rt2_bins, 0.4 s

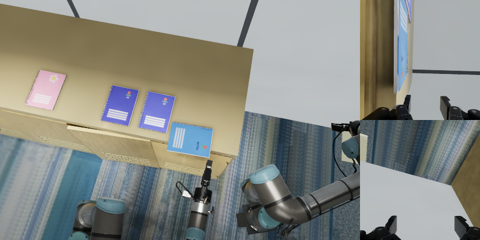R 369 -861 405, 48 0 -88, 4 100 2, 87. L 255 -186 460, 93 -36 0, 0 0 100, 49. Camera 6 -21 1753, 34 -5 -94, -14 -99 0

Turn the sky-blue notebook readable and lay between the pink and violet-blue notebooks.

0 128 128 128 128 128 128 0 172 176 139 128 130 97 115
